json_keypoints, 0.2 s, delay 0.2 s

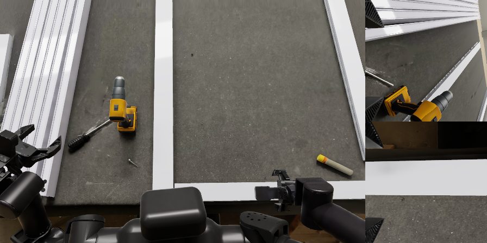R 175 -398 85, 15 0 -99, 99 0 15, 103. L 379 442 265, 77 -29 -57, -39 -92 -5, 103. Camera 70 -35 1255, 32 0 -95, -1 -100 0
{"right": {"points": [157.0, -398.7, 203.7, 114.5, -398.6, 75.7, 236.1, -398.3, 94.5]}, "left": {"points": [286.7, 477.2, 333.2, 354.7, 385.4, 261.6, 402.6, 498.6, 267.7]}}

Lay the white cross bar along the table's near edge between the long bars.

{"done": true}
